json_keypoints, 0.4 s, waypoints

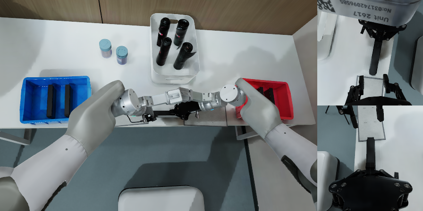R 527 24 64, -2 65 -76, 100 2 -1, 0. L 519 111 104, 19 -45 -87, -96 -27 -7, 39. Camera 298 210 875, 29 -15 -94, -2 -99 15
{"right": {"points": [528.7, -54.0, 155.4, 516.5, 23.6, 64.2, 536.5, 24.1, 64.1]}, "left": {"points": [495.8, 165.2, 208.6, 490.6, 103.4, 101.7, 546.8, 119.5, 105.8]}}

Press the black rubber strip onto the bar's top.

{"right": {"points": [529.5, -28.2, 152.1, 516.9, 43.5, 56.2, 536.9, 44.2, 56.1]}, "left": {"points": [442.5, 171.2, 207.6, 470.0, 99.0, 111.1, 517.6, 134.7, 116.4]}}
